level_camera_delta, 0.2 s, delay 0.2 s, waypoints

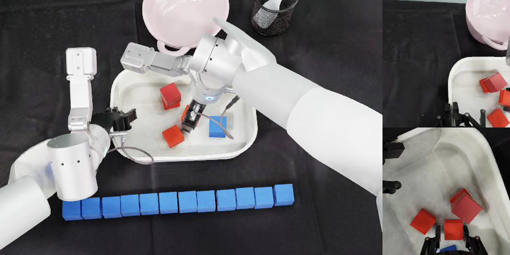R 1 1081 431, -16 99 6, 37 0 93, 37. L -142 1042 417, 10 76 64, 99 -15 2, 4. Camera 1110, 0 94 35, 100 0 0

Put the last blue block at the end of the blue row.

R520445493502479511508 L500500500500501500496
